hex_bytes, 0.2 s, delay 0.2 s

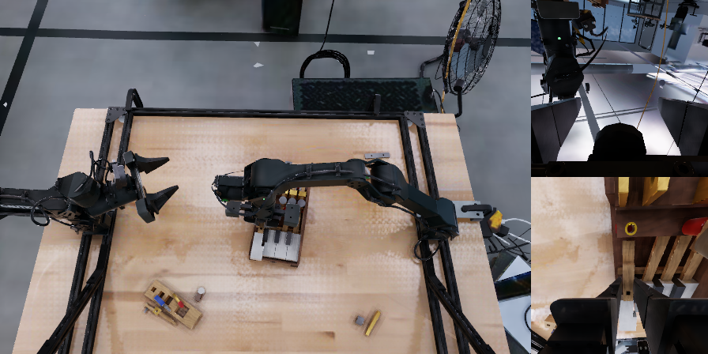R 11 974 313, -1 99 -13, 99 -1 -16, 14. L -210 828 386, 92 -9 39, -37 16 92, 80. Camera 1040, 2 91 42, 100 -2 0

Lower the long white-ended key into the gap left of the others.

8387FC802800800800FFF800800800800800800000
